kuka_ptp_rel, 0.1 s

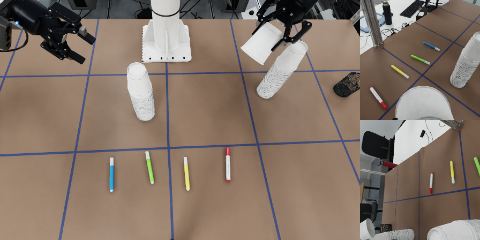R joints 56 -78 119 -32 128 97, 455 -212 420, 28 77 -58, -3 -59 -80, 88. L joints -52 -90 -136 -125 -118 -25, 413 278 408, 38 -54 -75, -80 -60 3, 72. Camera 840 -15 825, -41 7 -91, 6 100 5

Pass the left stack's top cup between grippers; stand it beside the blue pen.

R: PTP_REL {A1 -1.64, A2 2.53, A3 -1.41, A4 1.48, A5 -2.35, A6 1.54}
L: PTP_REL {A1 2.30, A2 -2.66, A3 4.36, A4 -8.17, A5 4.42, A6 -1.27}
L: GRIP(71.6)
